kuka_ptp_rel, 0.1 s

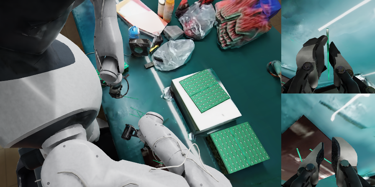R joints 1 -49 -44 -116 -60 -31 46, 240 -175 50, 0 0 -100, 75 66 0, 11. L joints -16 -77 53 -120 137 -40 13, 212 114 92, 1 1 -100, 64 77 1, 2. Camera 105 -336 968, 22 40 -89, 88 -48 0

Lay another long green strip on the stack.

R: PTP_REL {A1 -1.06, A2 -2.51, A3 1.41, A4 1.05, A5 2.02, A6 0.60, A7 1.56}
R: GRIP(10.6)
L: PTP_REL {A1 -1.69, A2 2.47, A3 1.59, A4 -1.75, A5 -2.35, A6 0.24, A7 -1.96}
L: GRIP(0.0)
